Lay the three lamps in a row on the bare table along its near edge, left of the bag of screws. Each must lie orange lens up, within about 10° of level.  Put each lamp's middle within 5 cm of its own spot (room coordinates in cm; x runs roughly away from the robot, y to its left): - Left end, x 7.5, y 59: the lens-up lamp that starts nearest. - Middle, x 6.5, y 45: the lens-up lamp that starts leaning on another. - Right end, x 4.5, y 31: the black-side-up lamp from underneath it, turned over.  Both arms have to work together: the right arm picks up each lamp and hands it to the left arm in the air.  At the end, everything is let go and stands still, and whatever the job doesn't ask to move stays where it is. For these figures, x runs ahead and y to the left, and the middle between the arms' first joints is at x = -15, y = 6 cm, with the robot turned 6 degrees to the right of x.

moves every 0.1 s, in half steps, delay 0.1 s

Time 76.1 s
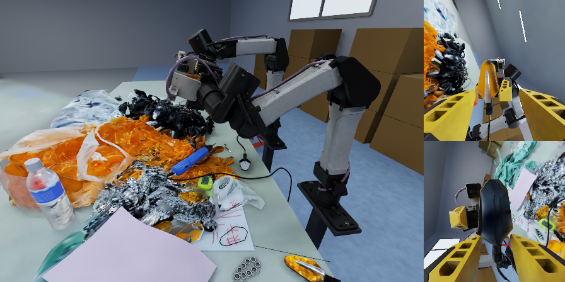C529 R490532403488526404470591529044 L486526395462482591534406495070

R497496499 L496528500
R497496499 L496528500
L496528500
L496528500
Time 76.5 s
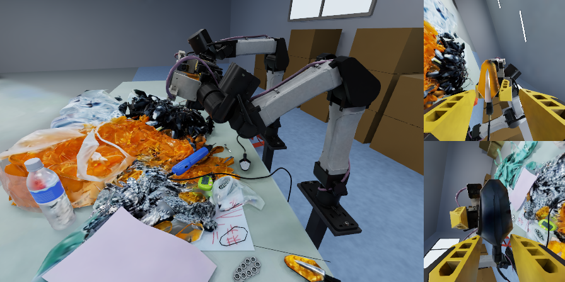C529 R490532403488526404469591529044 L486526395463482591534406495070

L496526500
L496516500
L500506500
hold
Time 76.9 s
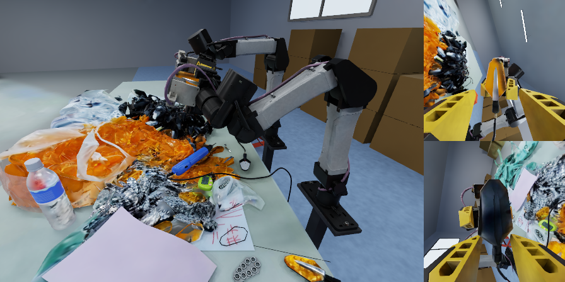C529 R490532403488526404468591528044 L485530395463482591532405494070

hold
hold
hold
hold
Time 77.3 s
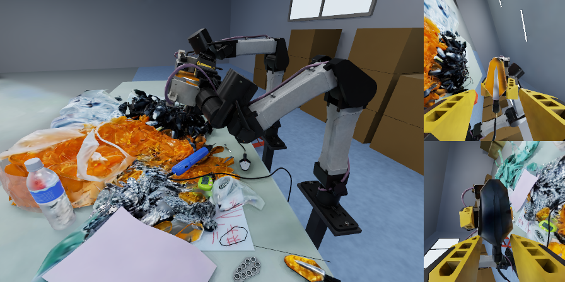C529 R490532403488525404468590528044 L485530395463482591532405495070

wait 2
L497504508503500501500
L492508518505500502500
L487506528505500502500
L484504530507500502500
L482496526505496502500
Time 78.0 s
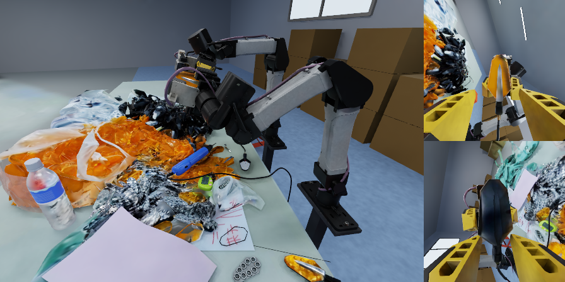C529 R490532403488525404468591528044 L485532399466481592532406493070

L484490515506494504500
L483484511504494505500
L482484509502494506500
L481484512502494506500
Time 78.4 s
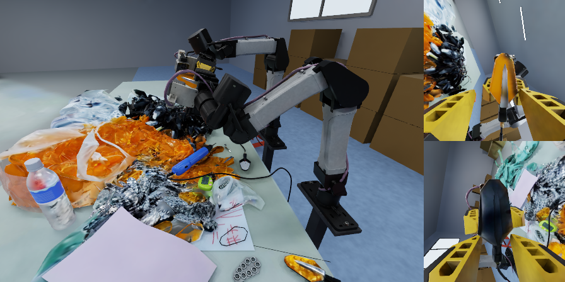C529 R490532403488525404468591528044 L484533402466480592531405491070

L481482512502494506500
L481482512501494504500
L481484512501494504500
L481486507501492502500
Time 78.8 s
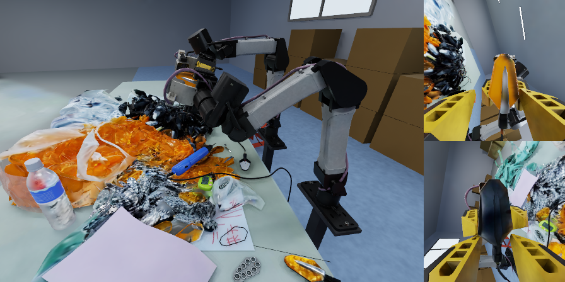C529 R490532403487525404468591528044 L484532404467480592532406491070

L484486504501494504500
L486488503501494504500
L487488501
L487488501
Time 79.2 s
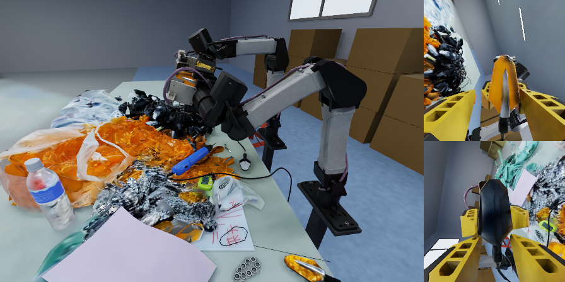C529 R490532403487526404468590528044 L483532405466480592532406491070

L487488501
L487488501
L487488501
L489488500
L491490499
L493492498
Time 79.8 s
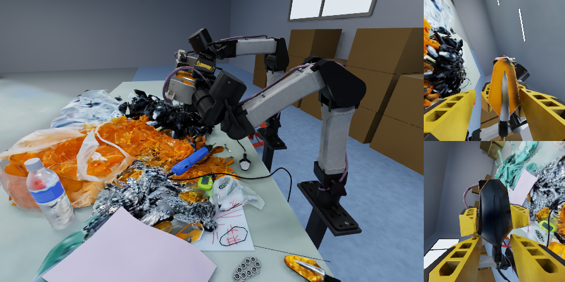C529 R490532403487526404468590528044 L482531405465479591533406491070

L496494500
L496494500
L497494499
L497494499
L497494499
L497494499
L497494499
L497494499
L497496499
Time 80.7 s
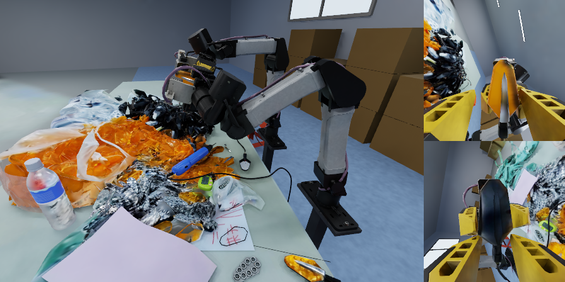C529 R490532403487526404468590528044 L482531405464479591533406491070

hold
hold
hold
L500500500499500498492
L500500500500500500492
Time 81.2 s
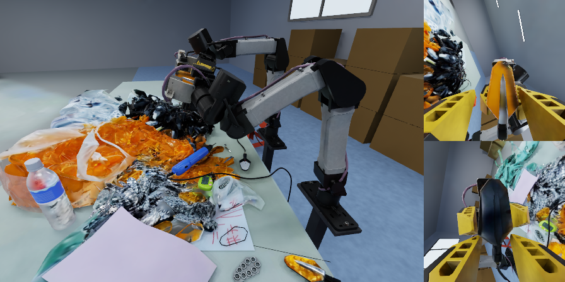C529 R490532403487525404468591528044 L482530405464479591534406491069

L500500500500500500484
L500500500500500500484
L500502500499500498484
R500496500 L500506500499500496484
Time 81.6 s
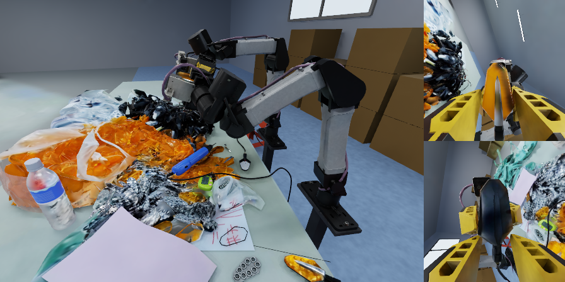C529 R490533403487526404469591529044 L482529405464478591535407491049

R500494500 L500508500499500496484
R500494500 L500508500499500496492
R500494500 L500508500499500496492
R500494500 L500508500499500496492
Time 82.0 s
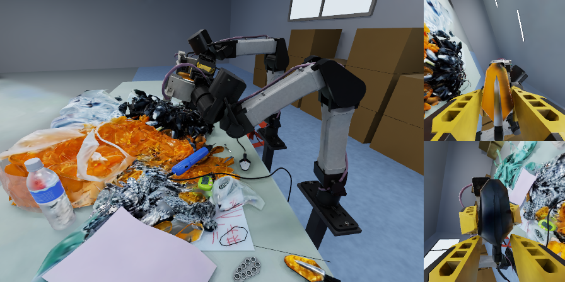C529 R490533403487526404469591529044 L482529405464478591535407491048

R500494500 L500508500
R500494500 L500508500
R500494500 L500508500
R500494500 L500508500
R500494500 L500508500
R500496500 L500508500
R500496500 L500508500
R500496500 L500508500
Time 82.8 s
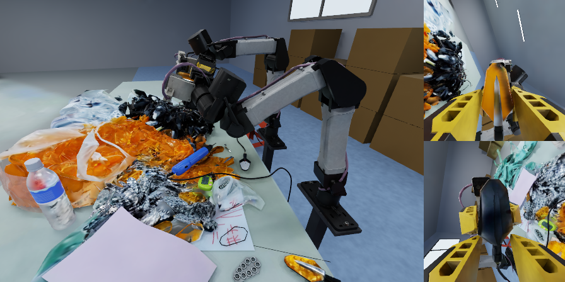C529 R490533403487526404469591529044 L482529405464478591535407492048

R500496500 L500506500
R500496500 L500506500
R499496498 L500508500
R499496498 L500506500
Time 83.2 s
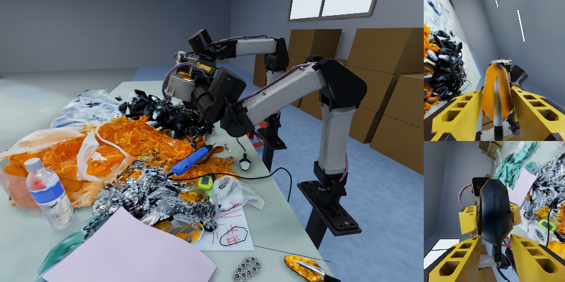C529 R490533403487526404470591529044 L482529405464479591535407492048

R499496498500500504525 L500508500
R500496500499500503525 L500506500
R498496501501500502516
R498502501 L504492500
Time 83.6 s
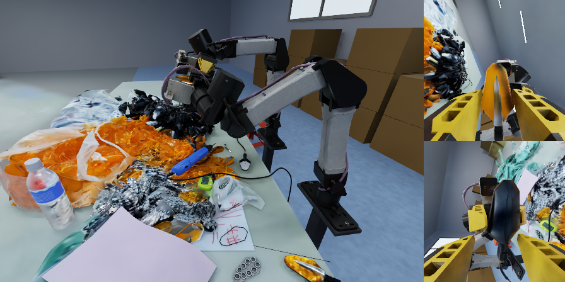C529 R490532403488525404468591528067 L481531405463481591532405493048

L504490500502502506490
L504490500502502506490
R498498516 L506490500502502506490
R500496532 L506490500502502506490
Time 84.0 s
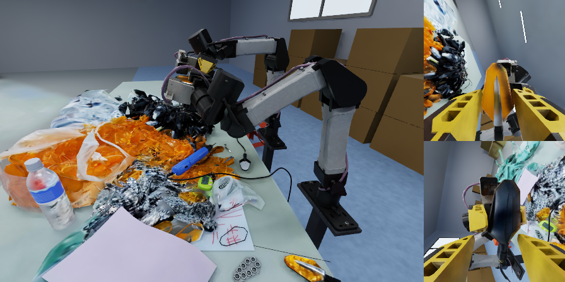C529 R490532403488525404467590528068 L481531405463481591531405493048

R506488555 L506490500502502506490
R510482576503506497500 L506486500503502507490
R518482585504518494500 L493492492495498510490
R527486586505528492500 L479500485487494511490
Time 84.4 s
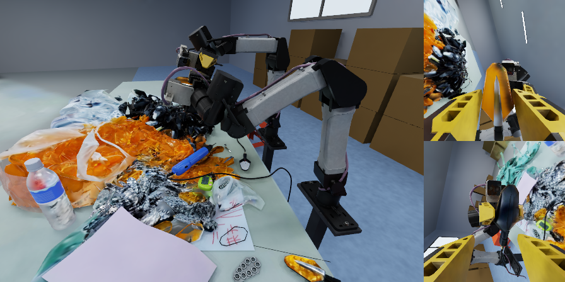C529 R490528411486524404465590527068 L481533405462482591529405493048

R531496580505536490500 L463516471473490513490
R525512576505544485500 L452524459461488515490
R507528564505546479500 L460532447453492518490
R494534556503544480500 L475542445448496516490
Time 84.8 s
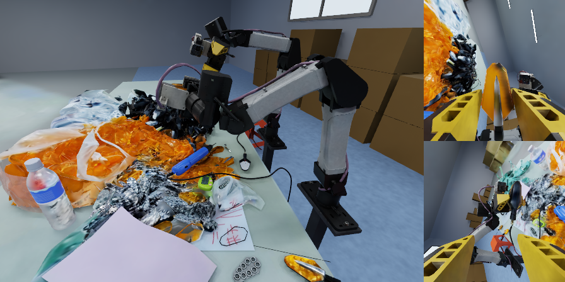C529 R499520423472521406464588531068 L475537401457494590530405508048

R481536544503538480500 L505550442447504514490
R475538535502532482500 L531550441447512514490
R473536525502524484500 L535532458462514513490
R473536519502520484500 L551520461467516515490
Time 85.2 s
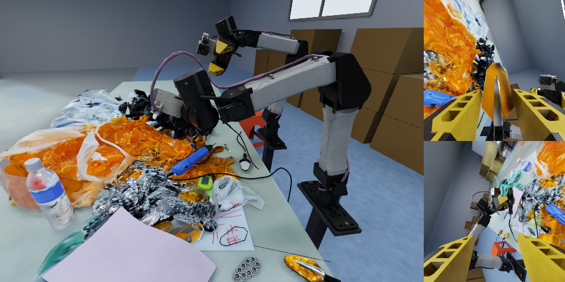C529 R501520428461521410470589534068 L474546390455517587531411534048

R472534515503516486500 L563514463470516518490
R473534513503514486500 L571504455469514520490
R475536514503514486500 L570500447468508523490
R475536514505514485500 L567494446466504528490
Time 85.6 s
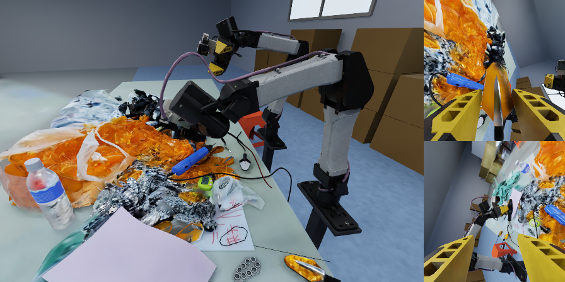C529 R501520429460521411471589534068 L482556383460532586532417546048

R475536514505514485500 L558488452467500530490
R477534513505514485500 L551502450464498529490
R477534513503512486500 L546522448462494523490
R477534513503512486500 L534524450465492520490
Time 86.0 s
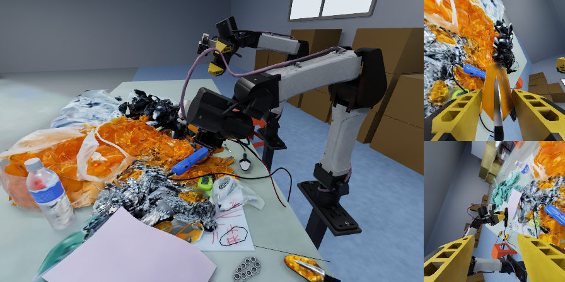C529 R501520429459521411471589535068 L492559375457544579537429560048

R476534511503512486500 L534526448465492520490
R478534511503512486500 L533524447463492521490
R478534511503512486500 L533522447465492520490
R478534511503512486500 L535524448464494518490
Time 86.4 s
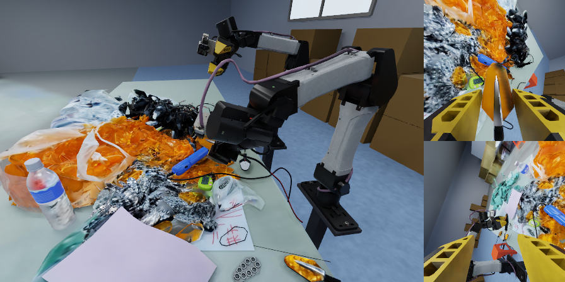C529 R501520429459521411471589535068 L501568367453556569536441572048

R478534511503512486500 L536526450462496517490
R478534511503512486500 L539530451461496515490
R480530510504510488500 L543532451462496513490
R484522508503508490500 L543532451461498511490
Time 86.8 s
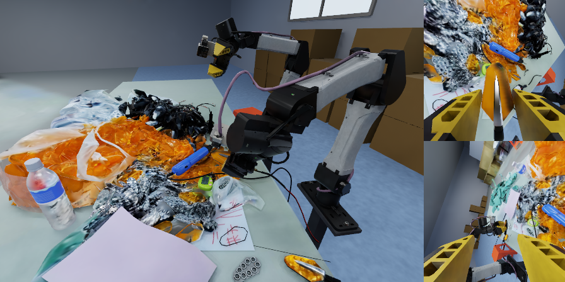C529 R500522430457523413474590536068 L510576361452567557535455582048

R489518504502504493500 L543534451461498511490
R491516504502502493500 L524518463472500511490
R493516503502502493500 L527520464471500509490
R493514503502502493500 L531522462471500507490
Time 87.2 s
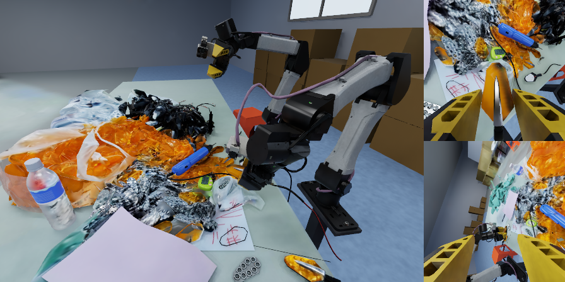C529 R499523430456524413476590537068 L519584355454576546535468588048

R492514501502502493500 L545532461467500504490
R494514500502502493500 L528518468472500506490
R494514500502502493500 L529520469474502506490
R494514500502500493500 L533526468474502504490
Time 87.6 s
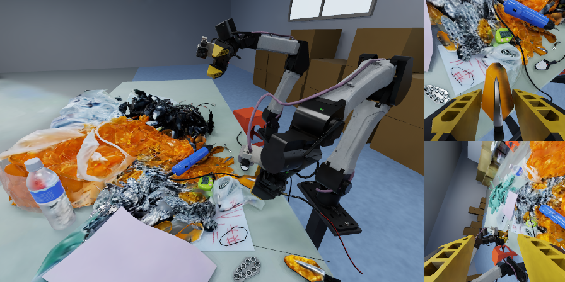C529 R499523431455524414476590537068 L528590352458583537537478590048

R496514500502500493500 L547536467470502501490
R496514500502500493500 L530522471475502503490
R496512500500500494500 L530524471475504503490
R496512500500500494500 L532530471475504501490
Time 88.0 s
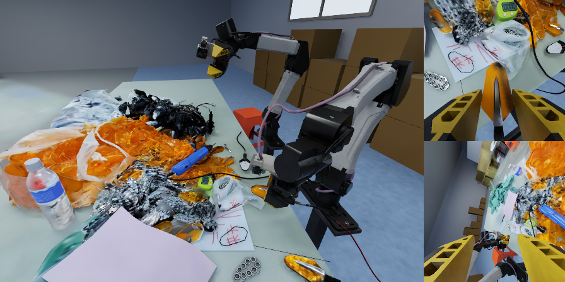C529 R499523431455524414477590537068 L537597349463588529539486591048

R496512500500500494500 L542542471473504497490
R496512500 L532544473474504499490
R496512500 L519546471477502502490
R496512500 L498528473483500506490
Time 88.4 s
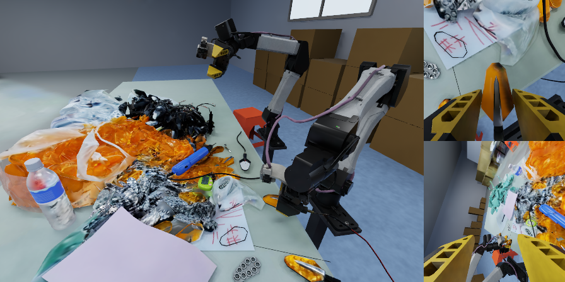C529 R498523431455524414477590537068 L547605348471593523542491590048

R496510500 L483526472487498511490
R498506501 L473522474488496513490
L474528478490494513490
L475520480492494512490
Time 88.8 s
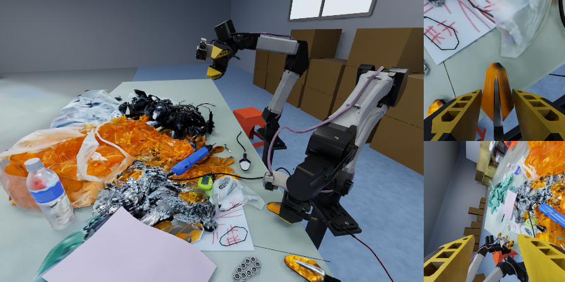C529 R498524431455525414478590537068 L550612347473594520545494589048

L472514479492494514490
L471510479495492515490
L471512481494494513490
L474512482496492512490
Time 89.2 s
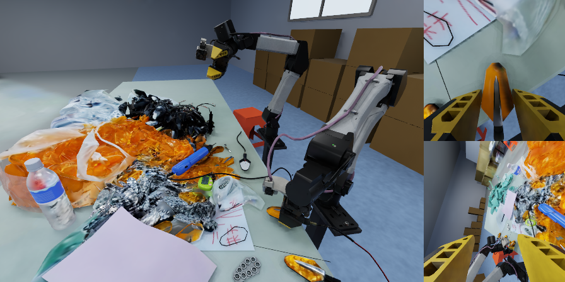C529 R498524431455525414479590537068 L550616347473594519545495589048

L474508482494492513490
L474506482494492513490
L474506482496492512490
L472502483496492512490
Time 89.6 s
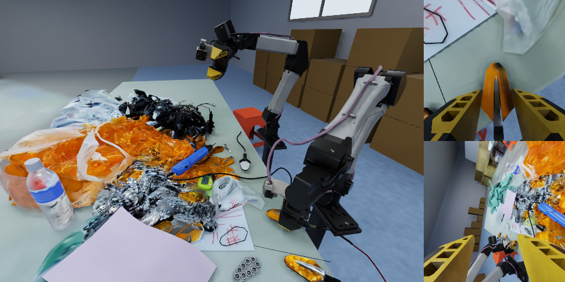C529 R498525431456526414480590538068 L550618347473595518545496589048

L475498484496492512490
L475494484496492512490
L475494484496492512490
L475492484496492512490
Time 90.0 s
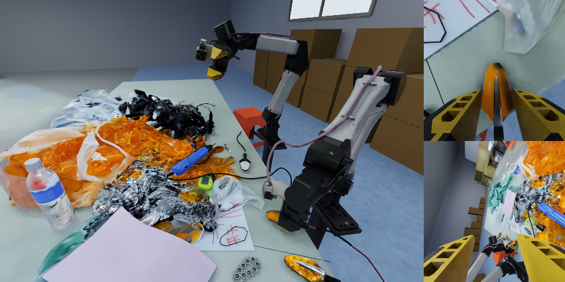C529 R498525431456526414480590538068 L550619347473594518545496589048

L475492486496492512490
L475492486498492511490
L475492486498492511490
L475492486498492511490
L475492486498492511490
L475492486498492511490
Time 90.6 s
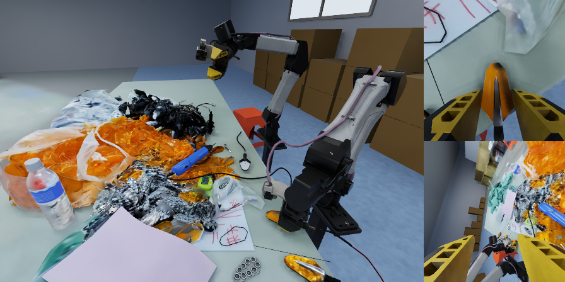C529 R498525431456525414480591537068 L550619347472594518545496589048

L478492487498494511490
L482494492499494509490
L488494496500496506490
L491496499
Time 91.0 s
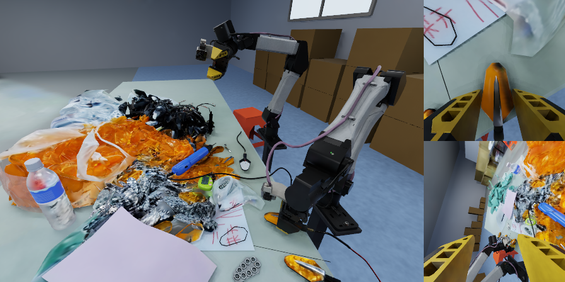C529 R498525431456525414480591537068 L548619345469594515544500590048

L492496501
L493496503
L493496503
L494496502
L494496502
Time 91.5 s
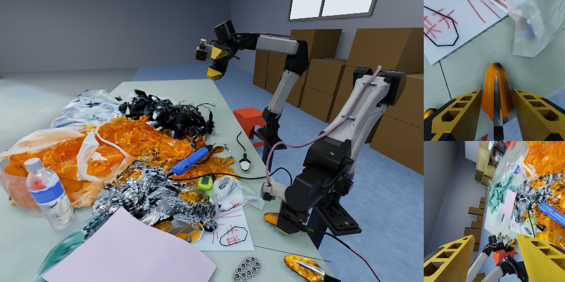C529 R498525431456525414479590537068 L548619345469594515543500590048

L494496502
L494496502
L494496502
L494496502
L494496502
L494496502503498503531
L496496501503498503531
L497484499501498502519
L497470499
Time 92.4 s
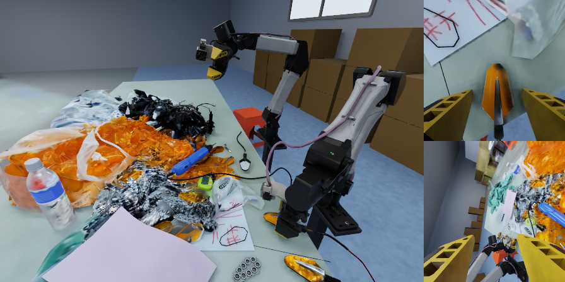C529 R498525431456525414479590537068 L547619345468593516543499590077

L493442498
L488420496
L478400500
L475396508
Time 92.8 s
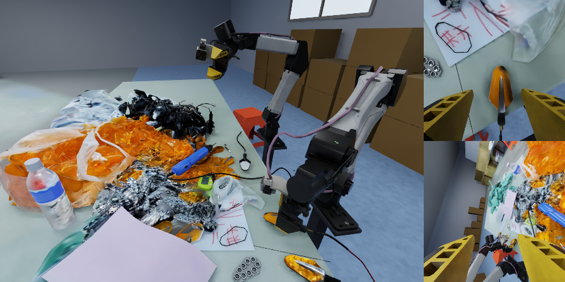C529 R498524431456525414479590537068 L545610344465593514542502591077

L482406515504500494500
L491418516505498492500
L504446516506498489500
L508462514504498488500
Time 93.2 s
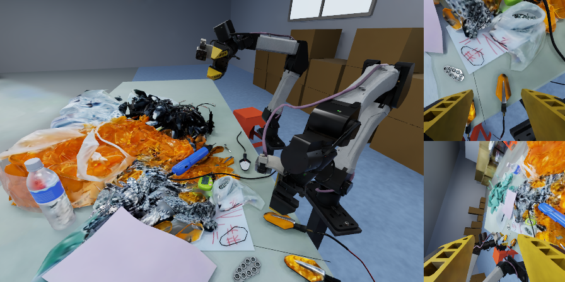C529 R498524431456525414479590537068 L539595344463592514543503590077

L508482510503498490500
L508492505501498491500
L506496500500498494500
L504496499
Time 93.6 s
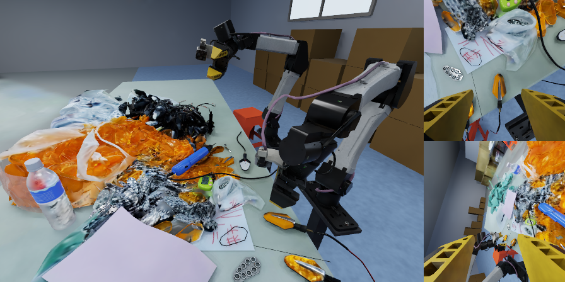C529 R498524431456525414479590537068 L540592346465592517542500591077

L501494497
L500494496
L500494496
L500494496
L500494496
L500494496
L500496496
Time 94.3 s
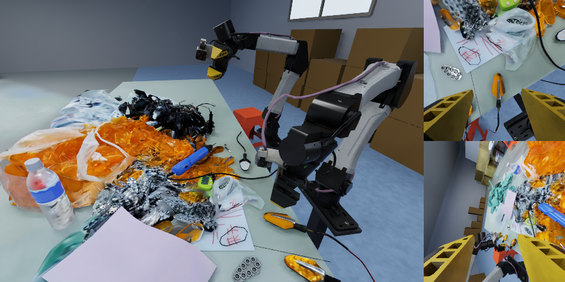C529 R498524431456525414479590537068 L540592346466593517542499591077

hold
hold
hold
hold
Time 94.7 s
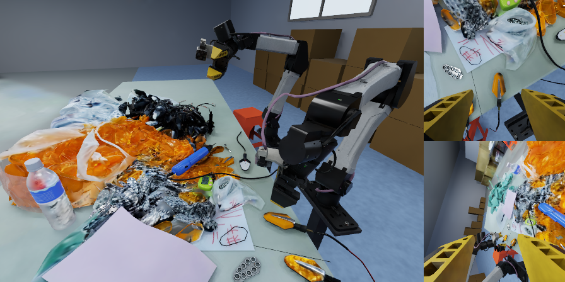C529 R498524431456525414479590537068 L540591346467593516542499591077

hold
hold
hold
hold
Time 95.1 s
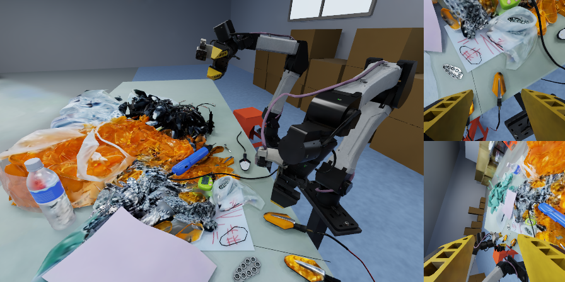C529 R498524431456525414479590537068 L540591346467593516542500591077

hold
hold
hold
hold
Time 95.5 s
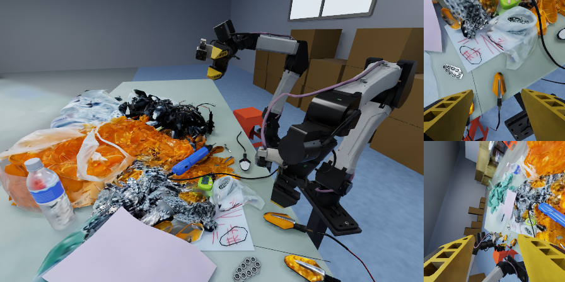C529 R498524431456525414479590537068 L540591346467593516542500591077

hold
hold
hold
hold
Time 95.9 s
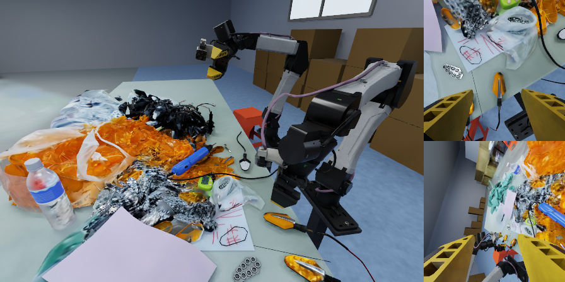C529 R498524431456525414479590537068 L540591346467593516542500591077

done
